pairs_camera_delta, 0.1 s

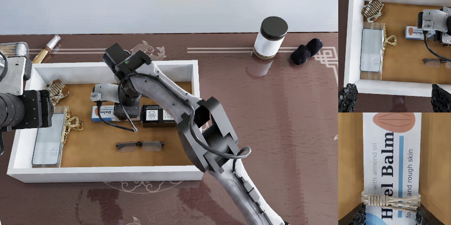R -139 -1 926, -31 46 83, -1 -88 48, 40. L -273 -4 616, 1 -1 100, 100 -7 -1, 74. Camera 860, -2 -42 -91

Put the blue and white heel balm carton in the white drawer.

R: position x=-3 y=-6 z=+7 rotation rx=+2.6 ry=+0.2 rz=+0.0 grip=-5 | L: position x=+0 y=+0 z=+0 rotation rx=+0.0 ry=+0.0 rz=+0.0 grip=+1
